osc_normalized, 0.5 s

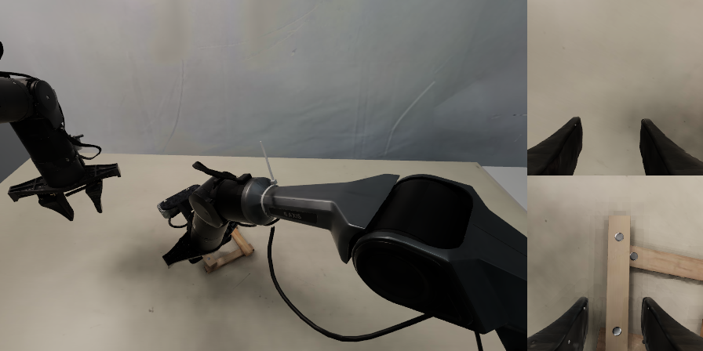R 345 124 34, 28 25 -92, 67 -74 0, 41. L 369 343 122, 0 -1 -100, 42 -91 1, 43. Camera -1 5 507, 78 -1 -63, 1 -100 2

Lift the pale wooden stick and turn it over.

[0.000, 0.002, -0.082, 0.000, 0.000, 0.000, 0.20, 0.000, 0.000, 0.000, 0.000, 0.000, 0.000, 0.13]
